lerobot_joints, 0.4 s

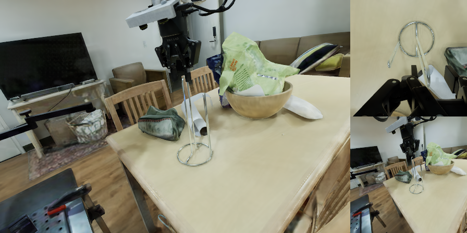R joints -4 4 4 -122 -1 126 -14, 552 1 283, 0 0 -100, -24 97 0, 43. Camera 237 -379 396, 52 74 -43, 76 -63 -16
{"j1.pos": -3.9, "j2.pos": 3.7, "j3.pos": 4.2, "j4.pos": -121.6, "j5.pos": -0.9, "j6.pos": 125.7, "j7.pos": -14.0, "grip.pos": 49}

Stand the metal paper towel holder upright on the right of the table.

{"j1.pos": -3.9, "j2.pos": 6.7, "j3.pos": 4.1, "j4.pos": -120.5, "j5.pos": -1.1, "j6.pos": 127.6, "j7.pos": -14.0, "grip.pos": 49}
